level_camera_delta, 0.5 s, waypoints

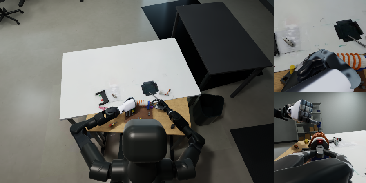R 125 1177 613, -99 -12 4, 3 7 100, 11, tips -22 110 162, -23 143 179, -27 98 112, -47 103 114, -64 103 107. L -48 1120 615, 1 68 73, 100 -1 -1, 13, tips 47 113 157, 49 153 161, 42 111 103, 62 113 95, 77 117 89. Camera 1272, 0 85 52, 100 0 0

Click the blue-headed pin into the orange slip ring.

R500502498499500499489t500500500i500499500m500500500 L501501502500501501487t500500500i500500500
